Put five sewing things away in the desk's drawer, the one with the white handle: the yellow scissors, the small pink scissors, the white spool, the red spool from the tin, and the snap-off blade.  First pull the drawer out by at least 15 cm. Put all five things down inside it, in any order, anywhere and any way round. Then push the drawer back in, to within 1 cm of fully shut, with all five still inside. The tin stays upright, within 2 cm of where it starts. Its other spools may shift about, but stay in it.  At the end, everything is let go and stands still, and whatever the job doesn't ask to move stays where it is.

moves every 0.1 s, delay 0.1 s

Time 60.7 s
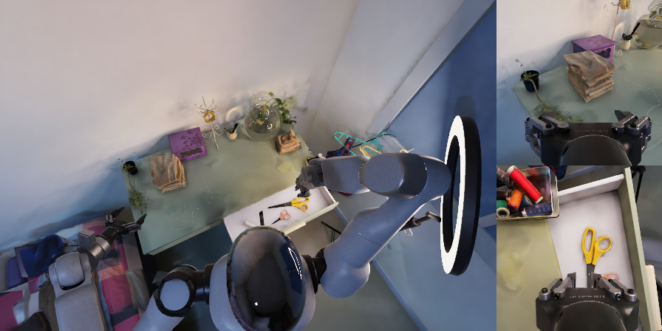C563 R554764343493599509522510403026e580611296 L382738318523556580597498474102e402707177

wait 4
R503499502501499499500e500500499
R509498507503495497500e498498498
R517496515506490494500e495497496
R524493522508486491500e492495494
R528489526509484489500e490494492
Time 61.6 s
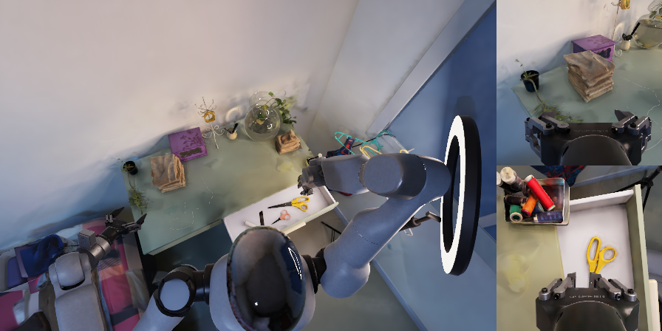C563 R559763347498599513533513407026e579610295 L382738318523556580597498474102e402707177

R530485528510482488500e489493490
R531483529510480488500e488493489
R530482527509480487500e488493489
R527481524507481487500e489494490
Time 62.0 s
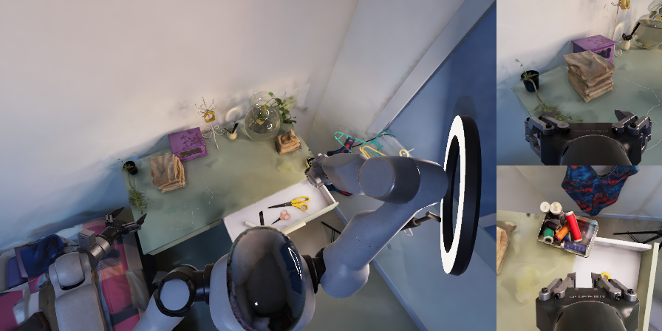C563 R571757358510596527561516422026e575608292 L382738318523556580597498474102e402707177

R522482520506482488500e490494490
R519483517505485490500e491495491
R515487511503489492500e493496493
R509492507502494495500e495498496
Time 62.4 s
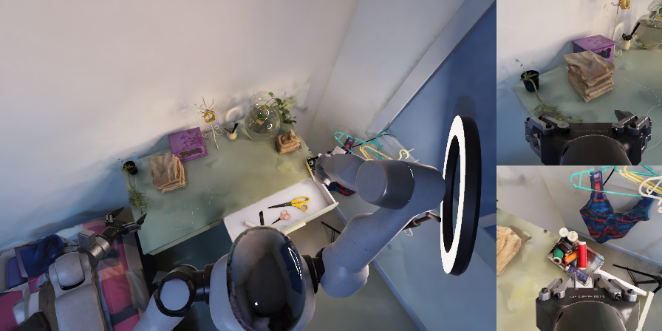C563 R580751366517591537580509441026e571606289 L382738318523556580597498474102e402707177

R503496503e497499498
R501498501
hold
hold
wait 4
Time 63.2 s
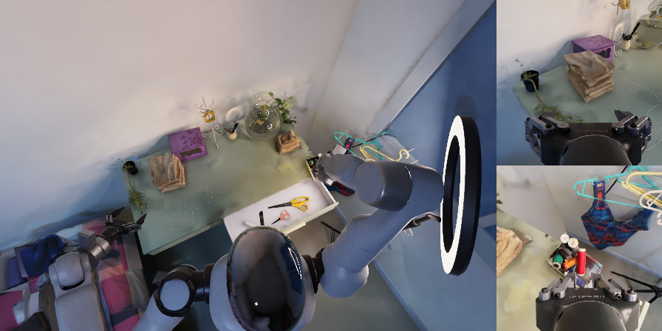C563 R581749367519590539582507444026e570606289 L382738318523556580597498474102e402707177

R501509504e501505511
R504528514500502500500e503516535
R507545519499503500500e504527553
R505541514e504526545
R503521506e503514522
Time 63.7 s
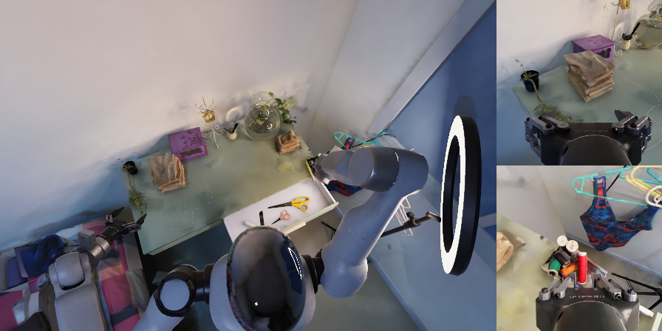C563 R583760372520590539581507442026e571611300 L382738318523556580597498474102e402707177

R500506503
R500501502
hold
hold
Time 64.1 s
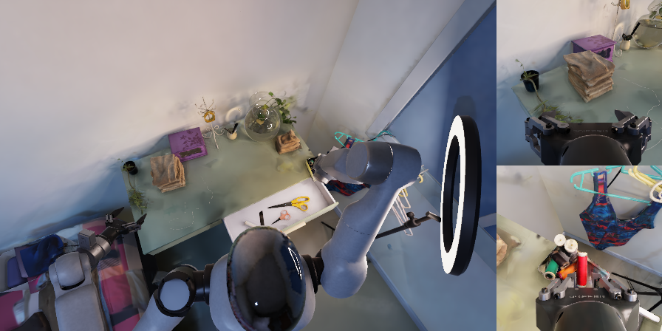C563 R584763373520590538581507442026e572614304 L382738318523556580597498474102e402707177

R499501500500501501474
R499501500500501501474
R499500500500500500484
R500500500500500500483
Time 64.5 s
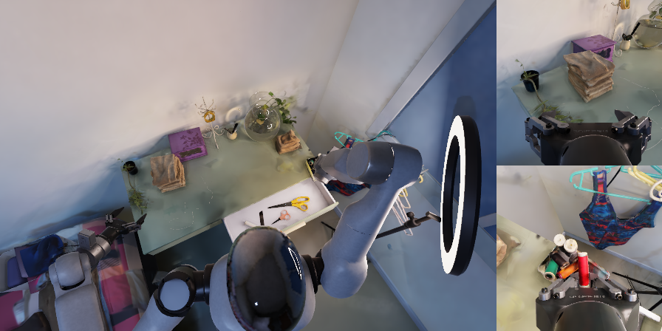C563 R584764373520590538581507441017e572614304 L382738318523556580597498474102e402707177

R500500500500500500483
R499485497
R497470494
R497459493e523481458
R498457491e531484454
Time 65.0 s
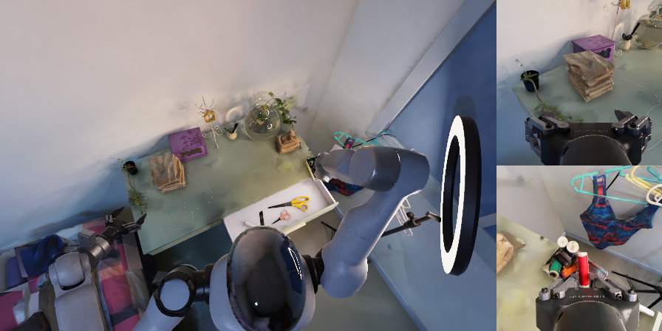C563 R583756372520590538581506441017e572610297 L382738318523556580597498474102e402707177

R483460482
R473463474
R468467467e510489453
R468468467e517494454
